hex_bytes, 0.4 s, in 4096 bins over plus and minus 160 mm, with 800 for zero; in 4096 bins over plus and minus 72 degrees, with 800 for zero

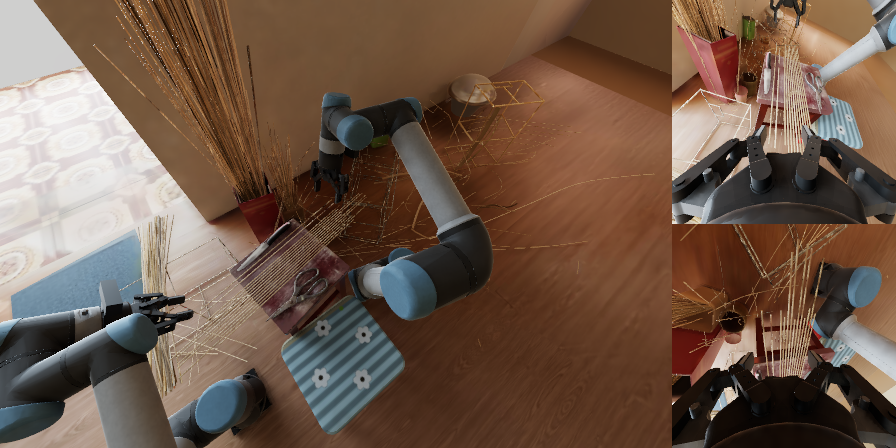R -29 665 523, -11 92 -36, 73 -17 -66, 85. L -392 664 160, 65 66 38, 69 -30 -66, 55. Camera 1075, 0 85 53, 100 0 0

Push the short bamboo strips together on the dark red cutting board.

8007F97FA8057FB7FA0037FD7F68008008008005A5
